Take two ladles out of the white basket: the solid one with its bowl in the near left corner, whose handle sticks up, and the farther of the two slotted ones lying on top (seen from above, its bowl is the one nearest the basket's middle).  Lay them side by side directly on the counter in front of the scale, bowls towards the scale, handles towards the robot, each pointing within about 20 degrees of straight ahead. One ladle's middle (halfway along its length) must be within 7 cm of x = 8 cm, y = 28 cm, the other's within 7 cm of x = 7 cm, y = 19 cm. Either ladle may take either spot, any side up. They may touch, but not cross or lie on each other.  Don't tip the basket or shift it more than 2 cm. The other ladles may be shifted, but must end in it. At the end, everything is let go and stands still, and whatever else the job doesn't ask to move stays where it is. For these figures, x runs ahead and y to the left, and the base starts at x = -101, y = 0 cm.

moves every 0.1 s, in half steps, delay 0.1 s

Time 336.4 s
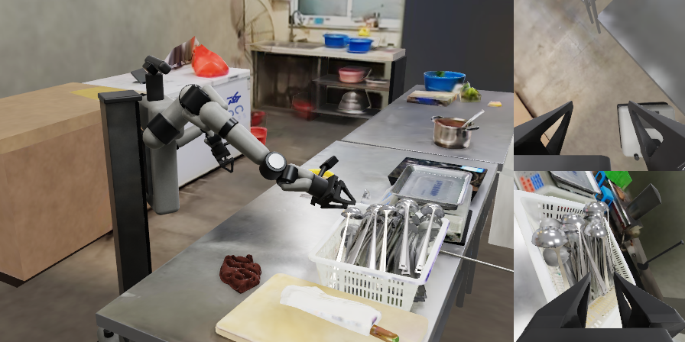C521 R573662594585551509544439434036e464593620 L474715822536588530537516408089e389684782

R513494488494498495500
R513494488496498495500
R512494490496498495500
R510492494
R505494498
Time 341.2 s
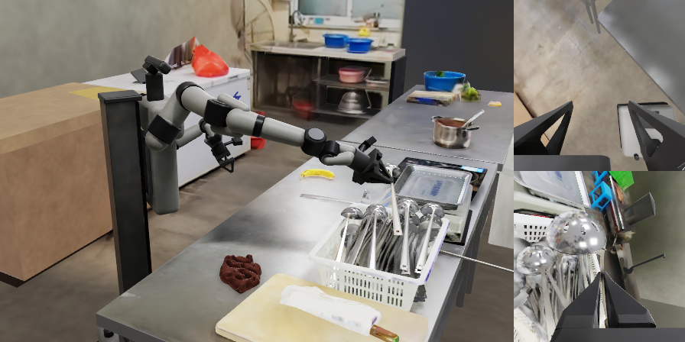C521 R604646606585552502546426450005e479602625 L474715822536588530536516408089e389684782

R496502494
R496506496
R496502496
R496502496
R496504496
R496504496
R496504496
R496502496
R496502496
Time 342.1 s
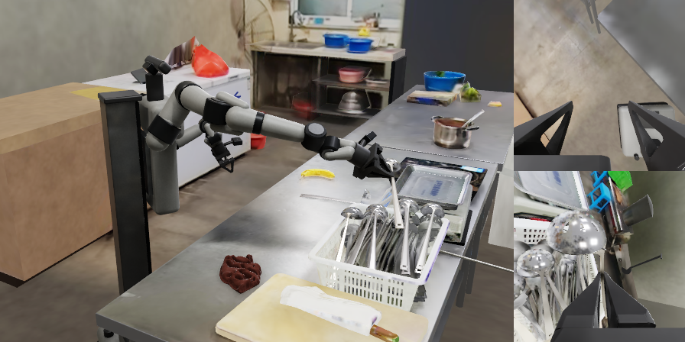C521 R604644606586552501546426451005e478601625 L474715822536588530537516408089e389684782

R497500496
hold
hold
hold
hold
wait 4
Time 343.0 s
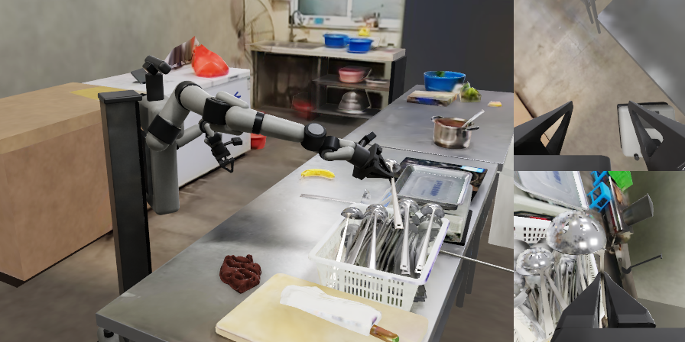C521 R604644606585552501546426451005e477600625 L474715822536588530537516408089e389684782

hold
R486502527508506506495
R473502554517510515495
R477492567520508513495
R478484565520508510495
R471486562521512513495
R473494558519510512495
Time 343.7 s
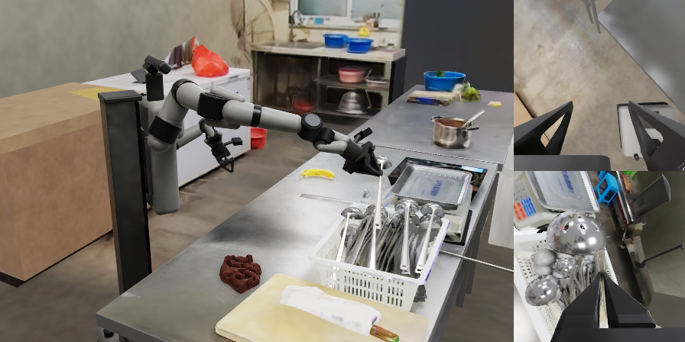C521 R597647617578563501549440438005e474596624 L474715822536588530536516408089e389684782

R476492562519508512495
R472494564521510515495
R476494562521510513495
R475492566519510512495
R472498573520510514495
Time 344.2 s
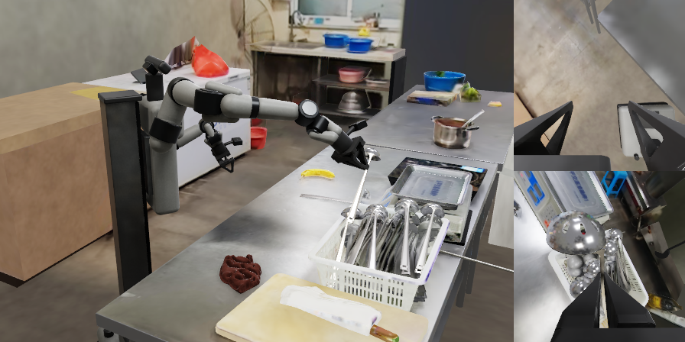C521 R588647631569572505548459422005e472593624 L474715822536588530536516408089e389684782

R476498573521506513495
R477498571521506513495
R473500571521510515495
R478498570519508512495
R478500574519506512495
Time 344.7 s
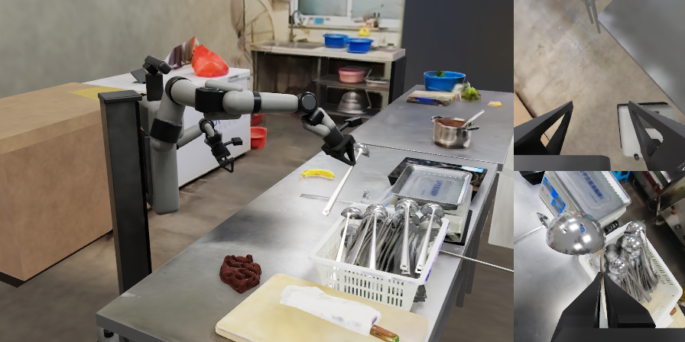C521 R581649646559579513545480413005e473592625 L474715822536588530536516408089e389684782

R475504575521510515495
R480502566519508512495
R484508568521506513495
R480512571523510516495
R484512562518508514495
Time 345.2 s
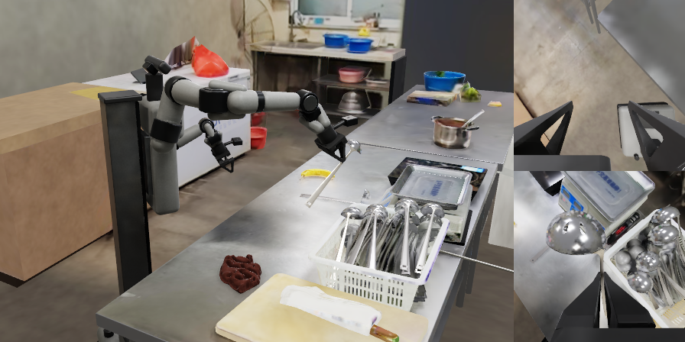C521 R575651662550583522537502407005e476593627 L474715822536588530536516408089e389684782

R488518559518508514495
R485528560522512518495
R488524550518510514495
R492532552518508514495
R493538557523512516495
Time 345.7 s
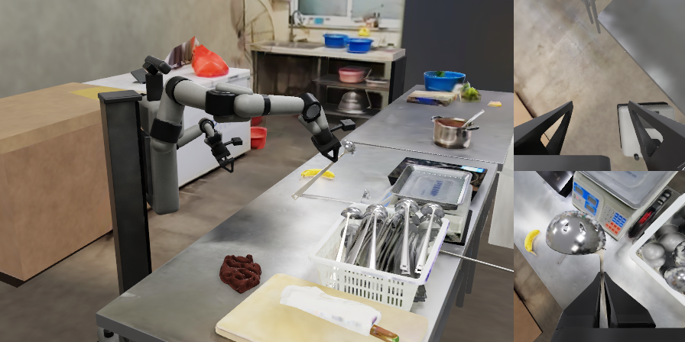C521 R572656674542585532528521406005e480596630 L474715822536588530537516408089e389684782

R497534550518510514495
R496544547517508515495
R502548548521512515495e526514529
R504546545518510514495e523510530
R507546548518506514495
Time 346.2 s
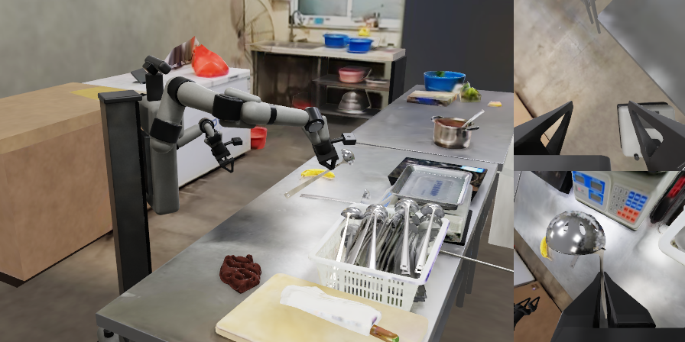C521 R571669683534585540515537408005e485600634 L474715822536588530536516408089e389684782

R518538554524508510495
R518554549523512512495
R506542532512506511495
R510536534513506509495
R518538540518508509495
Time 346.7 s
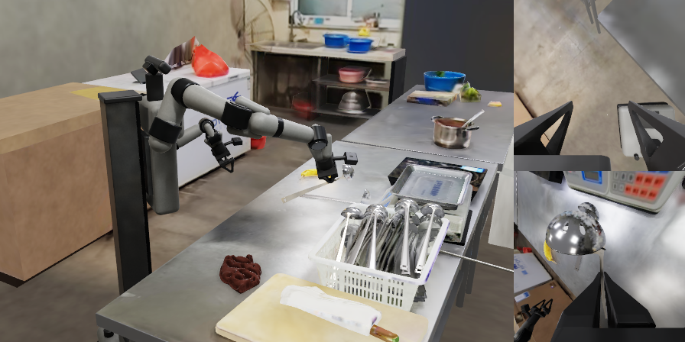C521 R572681691529583548504549413005e491608639 L474715822536588530536516408089e389684782

R516558544522510514495
R506548537515506510495
R508544538515506510495
R515544541520508510495
R516558544522508514495
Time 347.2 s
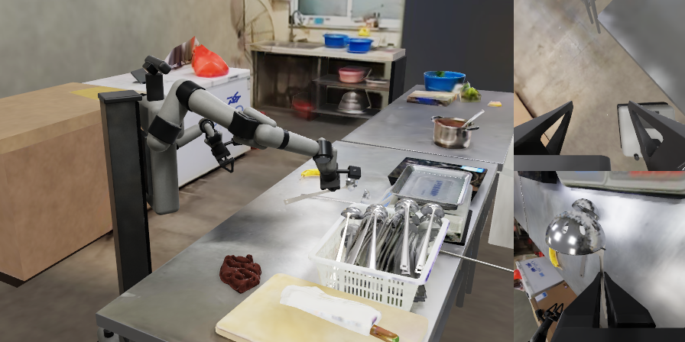C521 R578693698527577558492561421005e497618646 L474715822536588530536516408089e389684782

R498546535514504512495
R500544531510502507495
R508546529511502505495
R504554522507502504495
R491560518
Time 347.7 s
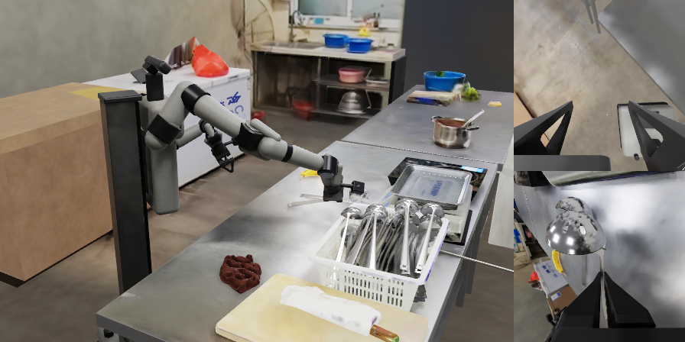C521 R579705702524574563486567427005e500628653 L474715822536588530536516408089e389684782

R494532512502500501519
R497514505502500501519
R502498505502500501515
R500498504
R500496509
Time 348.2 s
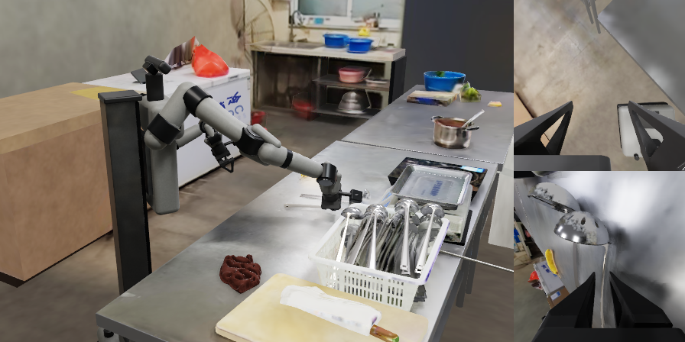C521 R578711703523574563485567427022e501632656 L474715822536588530536516408089e389684782

R500496509
R500496509
R484474496
R467450481503498499500
R466422465496488500500
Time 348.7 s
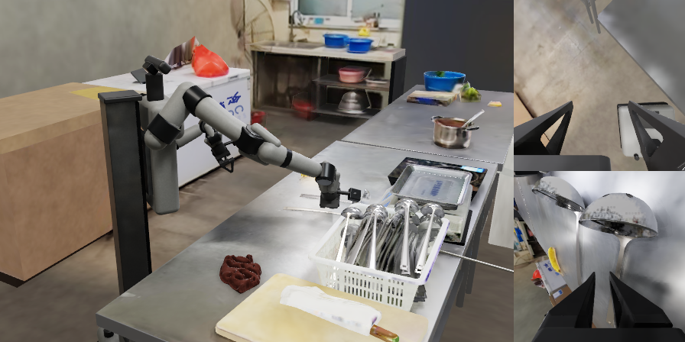C521 R575709704521573565486568429022e500629654 L474715822536588530537516408089e389684782

R478402455492480498500
R477390470491474500500e488442471
R473388482493470501500
R470396480493468501500
R471396478491468500500
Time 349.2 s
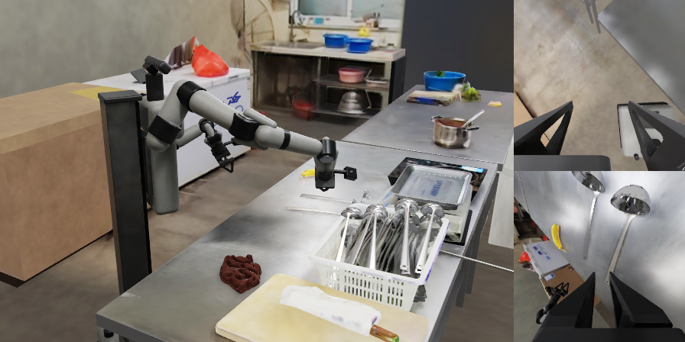C521 R566687695506578562500563422022e496616644 L474715822536588530537516408089e389684782

R488430489496482498500e496458507
R501468503e499476511
R503496504
R500504509
R501502507
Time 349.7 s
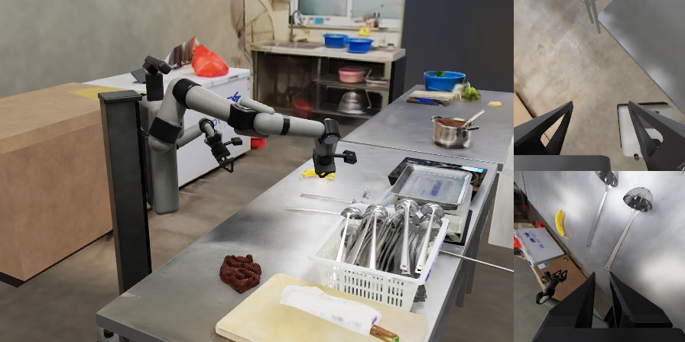C521 R563675693500580561509560421022e495609644 L474715822536588530537516408089e389684782

R500500504
R500500504
R500500504
R502500505
R500500504
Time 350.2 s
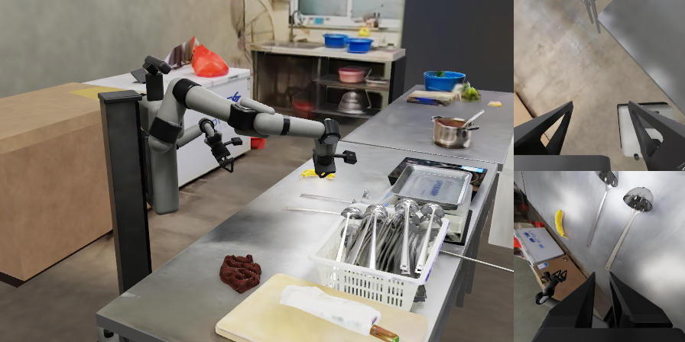C521 R563675693500580561509560421022e495609644 L474715822536588530537516408089e389684782

R500500504
R500500504
R500500504
R500500504
R500500504
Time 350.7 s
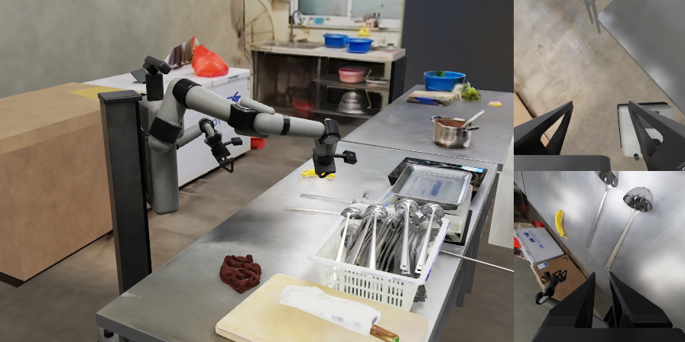C521 R563675693500580561509560421022e495609644 L474715822536588530537516408089e389684782

R502500505
R500500504
R500500504
R500500504
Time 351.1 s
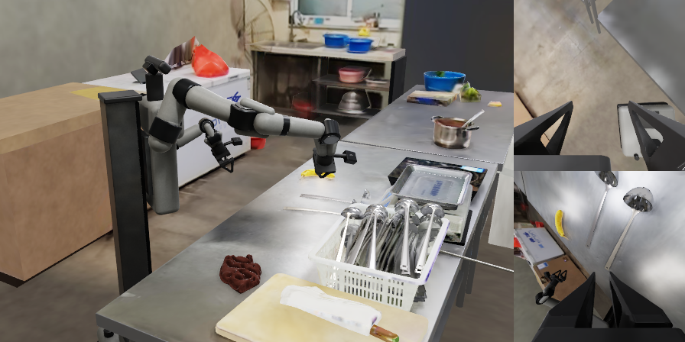C521 R563675693500580561509560421022e495609644 L474715822536588530537516408089e389684782

R502500505
R502500505
R500500504
R500500504
R500500504
done
